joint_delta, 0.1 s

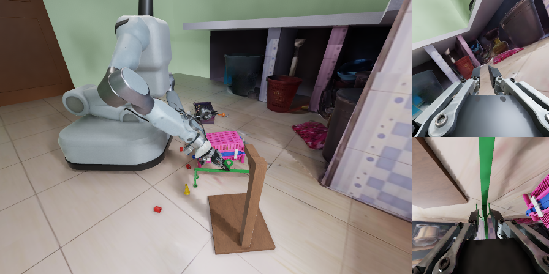R joints -45 28 -44 97 -102 -8 -35, 424 -333 113, 70 -2 -71, 3 100 0, 26. L joints 69 -60 26 -61 12 -29 -80, 384 292 177, 96 18 19, 26 -80 -54, 18. Camera 328 -1060 712, -2 87 -49, 100 3 0

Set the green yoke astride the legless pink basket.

R491503511498496502501496 L547463387447452486542499
